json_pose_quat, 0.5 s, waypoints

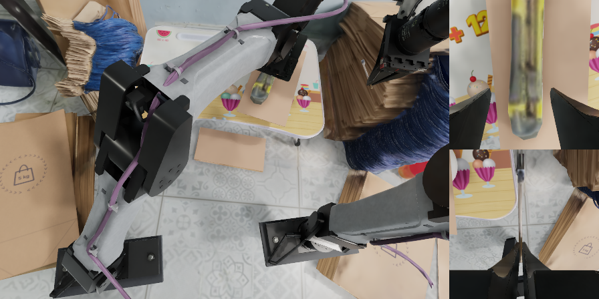R 309 -374 190, 28 -8 -96, -27 -96 0, 3. L 415 -179 109, 54 -31 -79, -49 -87 0, 67. Camera 54 0 571, 31 -9 -95, -12 -99 5
{"right": {"position": [0.309, -0.374, 0.190], "rotation": [0.019, 0.980, -0.134, 0.143], "gripper": 0.003}, "left": {"position": [0.415, -0.179, 0.109], "rotation": [0.084, 0.914, -0.239, 0.316], "gripper": 0.067}}

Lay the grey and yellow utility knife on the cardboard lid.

{"right": {"position": [0.362, -0.249, 0.127], "rotation": [0.034, 0.937, -0.237, 0.253], "gripper": 0.000}, "left": {"position": [0.364, -0.045, 0.166], "rotation": [0.066, 0.925, -0.164, 0.336], "gripper": 0.068}}
